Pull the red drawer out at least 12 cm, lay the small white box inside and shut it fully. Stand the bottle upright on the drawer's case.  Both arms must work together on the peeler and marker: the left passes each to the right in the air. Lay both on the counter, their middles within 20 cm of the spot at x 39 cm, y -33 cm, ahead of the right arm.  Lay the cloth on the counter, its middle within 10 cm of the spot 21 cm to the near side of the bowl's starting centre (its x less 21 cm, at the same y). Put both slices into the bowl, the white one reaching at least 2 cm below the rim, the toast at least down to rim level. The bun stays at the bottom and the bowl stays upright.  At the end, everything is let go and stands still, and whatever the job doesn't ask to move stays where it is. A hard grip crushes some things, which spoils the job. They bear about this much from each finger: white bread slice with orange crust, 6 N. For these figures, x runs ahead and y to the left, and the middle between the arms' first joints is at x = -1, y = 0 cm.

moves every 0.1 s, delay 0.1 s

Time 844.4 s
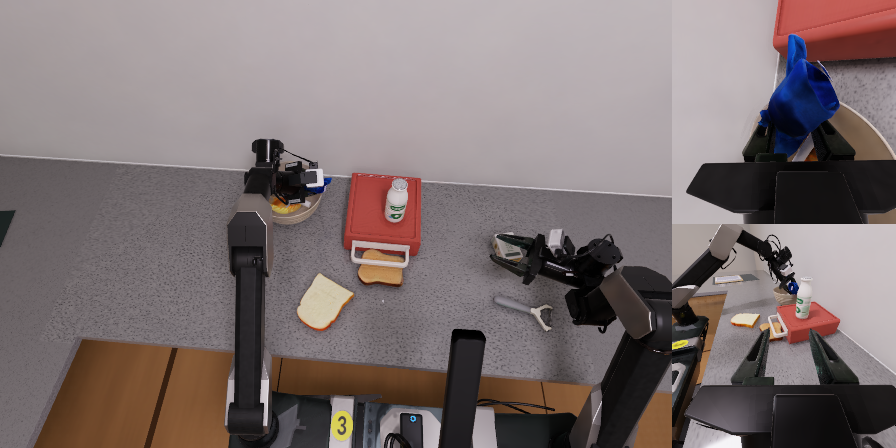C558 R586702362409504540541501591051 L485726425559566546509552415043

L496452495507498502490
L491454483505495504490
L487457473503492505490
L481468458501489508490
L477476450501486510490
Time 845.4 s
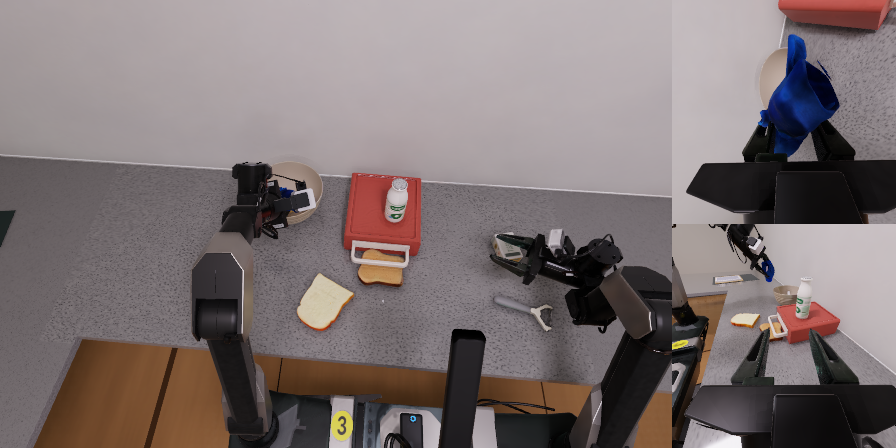C558 R586702362409504540541501591051 L467708391519571568523564427043

L488555468499493504490
L493557481499496503490
L496559487498498501490
L498551493
L498541496
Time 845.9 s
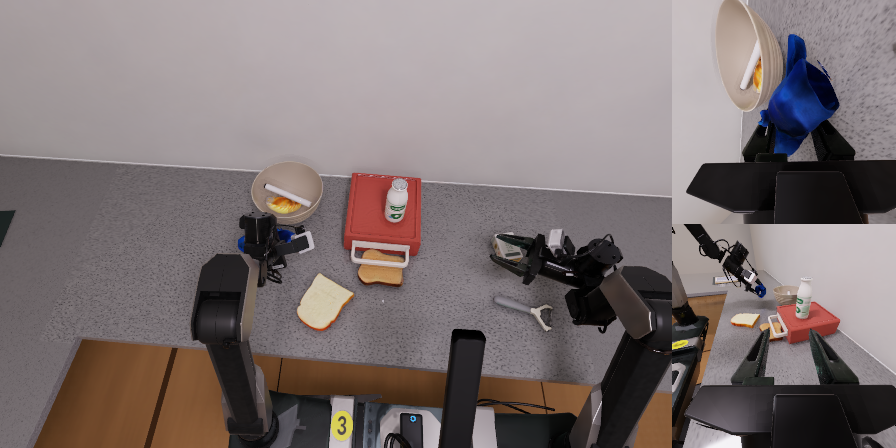C558 R586702362409504540541501591051 L464733383512571569526565428043

L498526498
L498516499
L498507499
L498504499
L498503499499500501536
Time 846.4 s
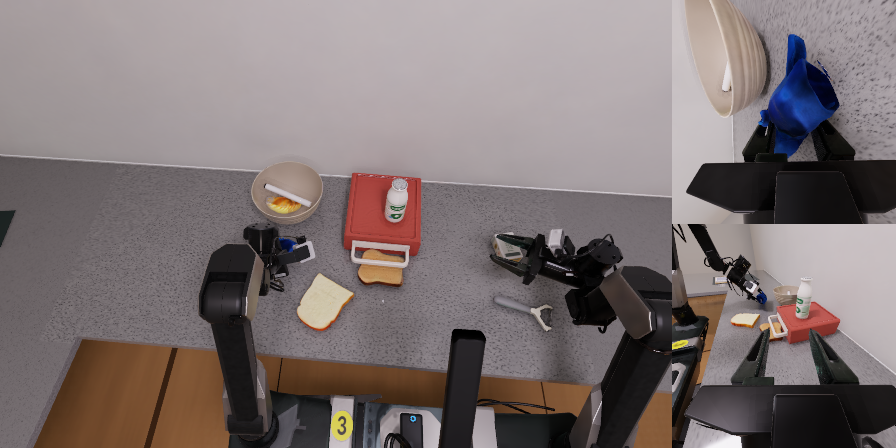C558 R586702362409504540541501591051 L464739382512572569526565428043

L498502499499500501536
L498502500499500500526
L499502500499500500507
hold
hold
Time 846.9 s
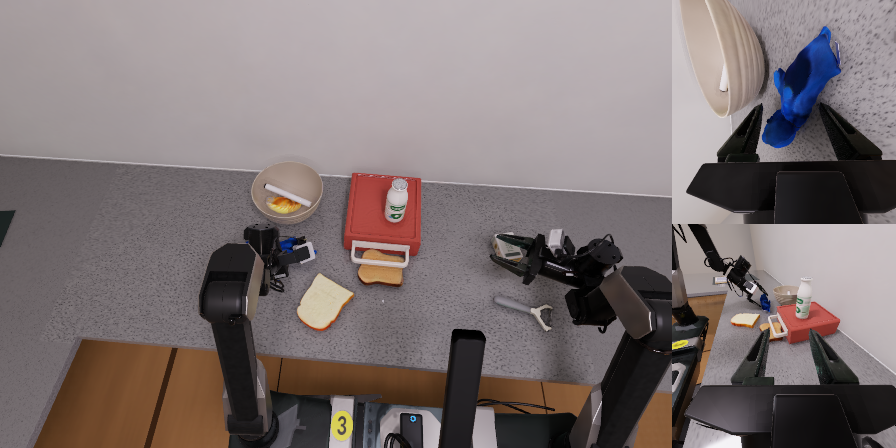C558 R586702362409504540541501591051 L463740382511573568525564427078

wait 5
L499494497
L499487494
L498478489
L497473486
L496474479
